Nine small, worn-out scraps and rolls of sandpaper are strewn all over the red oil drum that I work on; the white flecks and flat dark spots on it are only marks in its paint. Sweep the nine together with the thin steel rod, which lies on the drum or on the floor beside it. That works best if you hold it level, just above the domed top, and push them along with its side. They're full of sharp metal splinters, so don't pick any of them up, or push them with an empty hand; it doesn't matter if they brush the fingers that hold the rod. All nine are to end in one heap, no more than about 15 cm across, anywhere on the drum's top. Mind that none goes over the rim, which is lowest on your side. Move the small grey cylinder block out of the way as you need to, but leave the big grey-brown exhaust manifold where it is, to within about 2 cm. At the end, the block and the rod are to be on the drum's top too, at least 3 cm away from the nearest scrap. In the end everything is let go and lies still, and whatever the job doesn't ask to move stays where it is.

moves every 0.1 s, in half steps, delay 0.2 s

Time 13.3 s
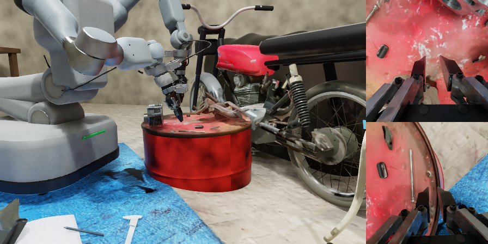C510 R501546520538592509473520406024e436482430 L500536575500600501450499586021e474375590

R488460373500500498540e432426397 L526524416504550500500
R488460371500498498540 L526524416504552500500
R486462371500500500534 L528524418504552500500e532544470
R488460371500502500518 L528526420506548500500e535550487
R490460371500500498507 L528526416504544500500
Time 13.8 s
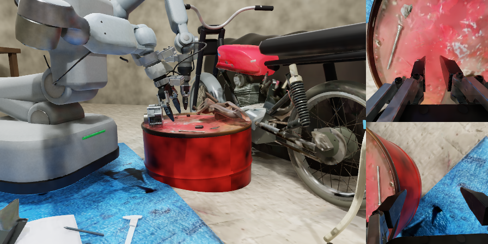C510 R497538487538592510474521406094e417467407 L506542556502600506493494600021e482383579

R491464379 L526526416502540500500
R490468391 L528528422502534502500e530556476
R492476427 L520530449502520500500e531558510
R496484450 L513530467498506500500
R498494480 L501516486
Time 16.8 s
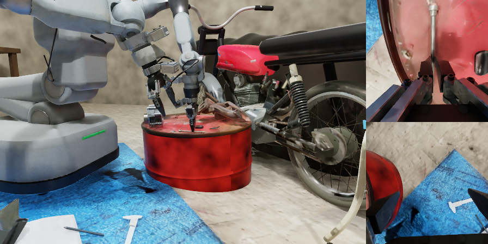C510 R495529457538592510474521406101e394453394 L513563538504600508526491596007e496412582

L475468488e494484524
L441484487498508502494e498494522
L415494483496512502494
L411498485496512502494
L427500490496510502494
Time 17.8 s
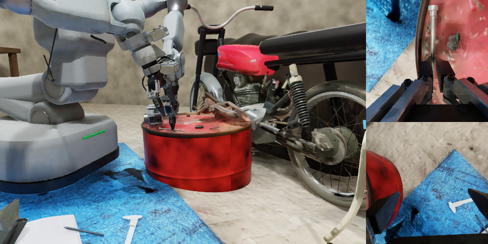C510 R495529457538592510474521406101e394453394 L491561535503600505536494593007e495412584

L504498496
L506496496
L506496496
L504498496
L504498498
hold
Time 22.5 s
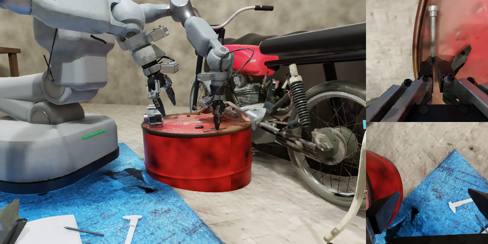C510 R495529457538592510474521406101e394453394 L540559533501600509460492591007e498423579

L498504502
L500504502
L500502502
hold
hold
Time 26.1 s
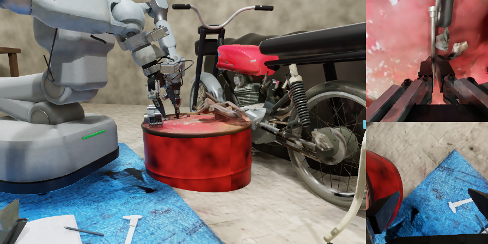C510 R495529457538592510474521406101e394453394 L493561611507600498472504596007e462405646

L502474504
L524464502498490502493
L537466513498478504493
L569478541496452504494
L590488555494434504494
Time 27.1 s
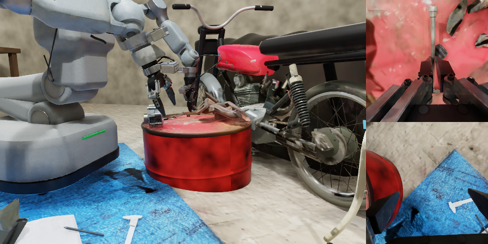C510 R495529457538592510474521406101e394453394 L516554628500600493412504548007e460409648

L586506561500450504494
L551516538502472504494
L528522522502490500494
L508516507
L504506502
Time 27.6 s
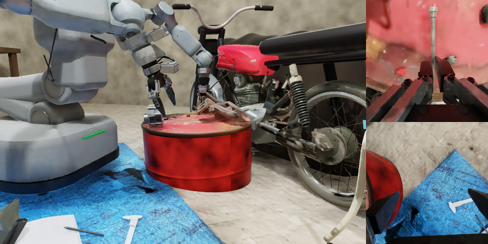C510 R495529457538592510474521406101e394453394 L532556638499600491401500512007e468416644

L504498498
L504498496
L502498498
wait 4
L498510498500498500494
L494522498500496500494
L484520501500490502494
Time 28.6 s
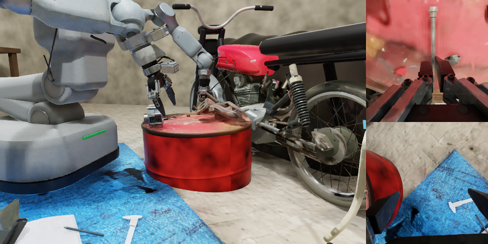C510 R495529457538592510474521406101e394453394 L532557639499600491401500511007e469418644

L482512503500484502494
L468504500500468502494
L454500496502456500494
L439500487500450500494
L434500475498448498494
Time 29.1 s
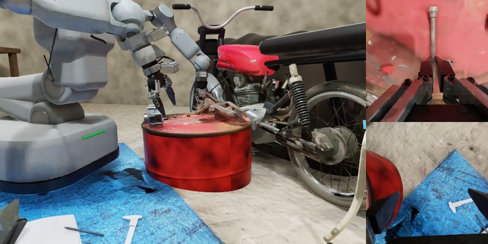C510 R495529457538592510474521406101e394453394 L526560640501600492401500488007e463419649

L434500467498456498494
L433500459498464496494
L437500455498476496494
L438500449498486498494e477476506
L500500500500500500493
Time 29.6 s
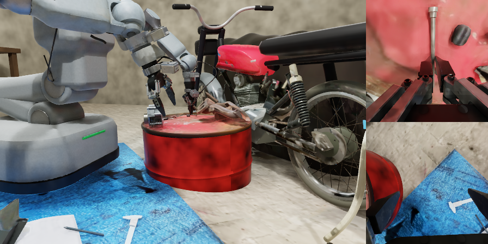C510 R495529457538592510474521406101e394453394 L512560635506600494411503454007e446423660

L500500500500500500494
L530494522505488490493
L496498494
hold
Le521476488
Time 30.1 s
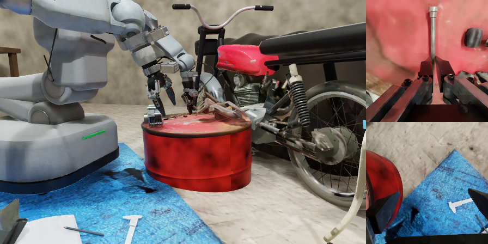C510 R495529457538592510474521406101e394453394 L513559635510599496414507450007e442424662

Le521476488
L498502504
hold
hold
hold
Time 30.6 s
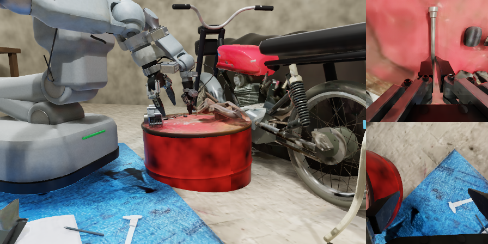C510 R495529457538592510474521406101e394453394 L512559635510599496414507450007e444421661

hold
hold
hold
hold
hold
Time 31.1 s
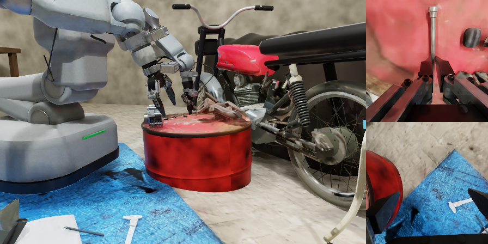C510 R495529457538592510474521406101e394453394 L512559635510599496414506450007e445419660

L496486500
L490474497
L469470488500506500494
L448476478502512502494e508426475
L411492461502522504494e510428471
L388504449504532504494
L364512441504538506494
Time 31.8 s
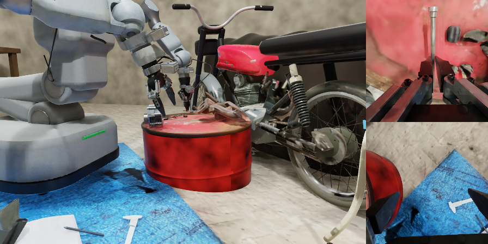C510 R495529457538592510474521406101e394453394 L505553631511599496410508457007e446408656

L366508438502540506494
L366508438502540506494
L366508438502538506494
L376512444502528506494
L393514452502520506494
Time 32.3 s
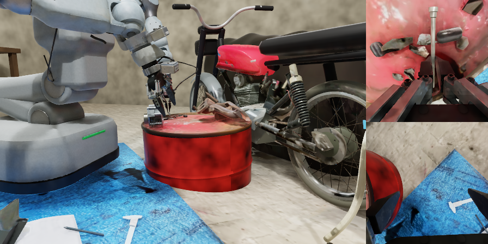C510 R495529457538592510474521406101e394453394 L475555618508600497401507491007e448399652

L432520467500512504494
L461524481
L486514495e508516503
L494504498e508502497
hold
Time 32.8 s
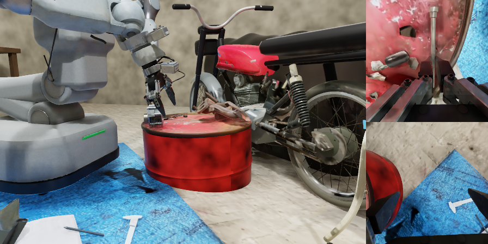C510 R495529457538592510474521406101e394453394 L460559611505600497400505501007e450402652

hold
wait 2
L502512498500498500493
L506522498500496500493
L512520499
L516510501500502498493
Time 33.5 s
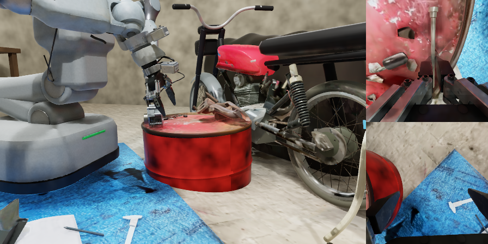C510 R495529457538592510474521406101e394453394 L461562611505600497400505499007e450404653

L532502502498486496493e502502500
L542498503496468498493e494502504
L559496511496452496493
L565496515494438494493
L564496523496444494493
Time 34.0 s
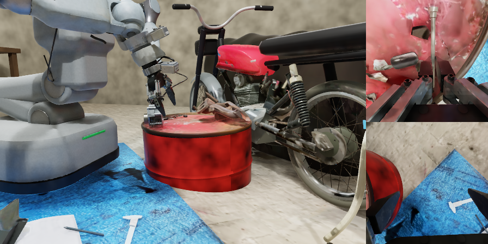C510 R495529457538592510474521406101e394453394 L468563611507600496403506478007e449407655

L560496531498452496493
L560494535498464498493e504494496
L559496539498472500493e511488491
L548496534500484502494
L534498527498490502494
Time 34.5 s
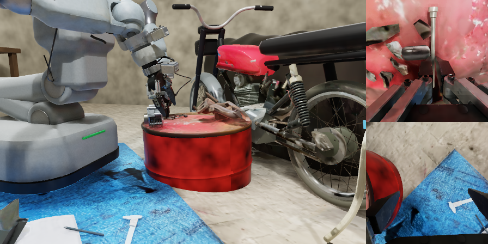C510 R495529457538592510474521406101e394453394 L482561617510599497420506441007e445408657

L513486511
L500474500
L496470476e516466477
L499474462502500502494e522476480
L517486433504502502494
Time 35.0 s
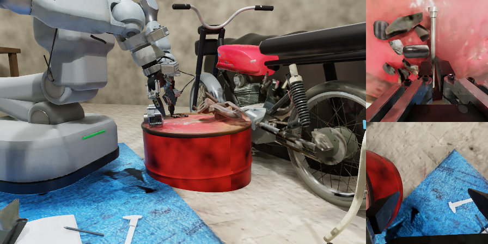C510 R495529457538592510474521406101e394453394 L486558620509599496423505437007e447406655

L529496412506502502494
L543500387504502502494e561564487
L549500377502502502494e615520433
L544506395504504502494
L530514418
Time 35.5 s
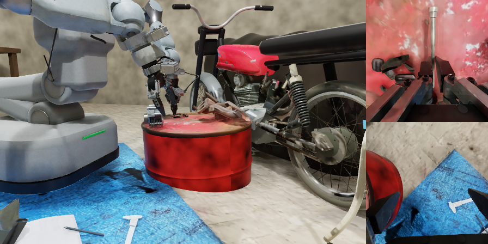C510 R495529457538592510474521406101e394453394 L493555598507600502423506436007e458411650

L517520457e572484423
L511524481e555478430
L504516504
L499508508
L500502504
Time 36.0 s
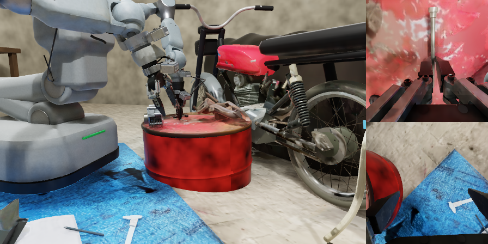C510 R495529457538592510474521406101e394453394 L498559586506600502422506438007e476409634

hold
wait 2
L500506500
L500512500502500500494
L500508500502500500514e523480456
L502500498500500500512e524468452
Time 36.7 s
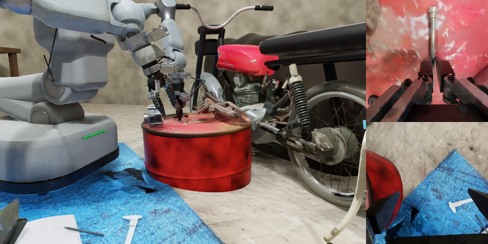C510 R495529457538592510474521406101e394453394 L497560587505600503422506437007e477409632

L502498506502500500510
L502498506
hold
hold
L500486500500500500540
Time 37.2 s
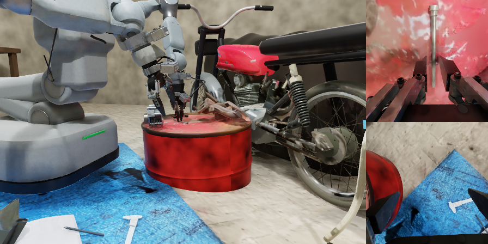C510 R495529457538592510474521406101e394453394 L497561586505600503422506437018e480405626

L500474500500500500540
L498444496500500500540e481438481
L494420496500500500540e470414474
L502406498500502498540
L502406502500500500529
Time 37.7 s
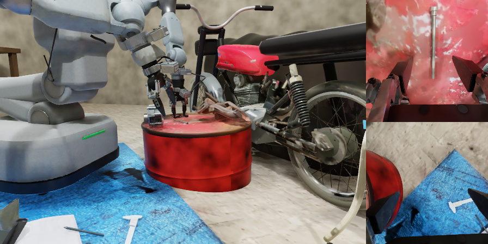C510 R495529457538592510474521406101e394453394 L498550586506600504422507437072e476397624

L504430500500500500514e463422463
L504454498e480432442
L498480506
L498494504
hold
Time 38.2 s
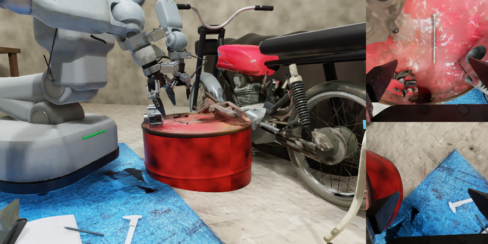C510 R495529457538592510474521406101e394453394 L498536586506600504422507438101e469381619

hold
hold
hold
hold
hold
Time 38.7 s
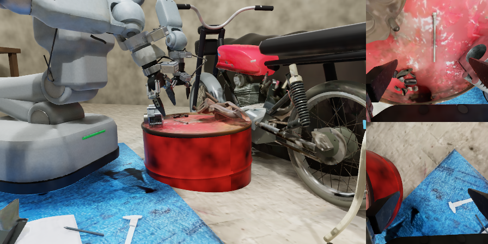C510 R495529457538592510474521406101e394453394 L498535587505600504422507437101e468380618

hold
hold
hold
hold
hold
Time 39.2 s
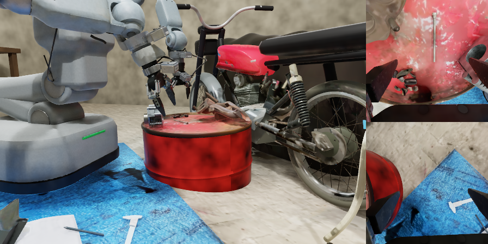C510 R495529457538592510474521406101e394453394 L498535587505600504422507437101e468380618

hold
hold
hold
hold
hold
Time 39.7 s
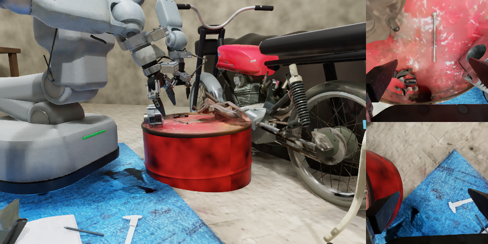C510 R495529457538592510474521406101e394453394 L498535587505600504422507437101e468380618

done
